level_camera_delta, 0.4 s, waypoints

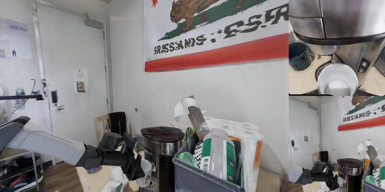R -29 414 488, 81 41 42, 46 0 -89, 70. Camera 562, 0 13 99, 100 1 0

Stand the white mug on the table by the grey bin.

R486484419501513498459
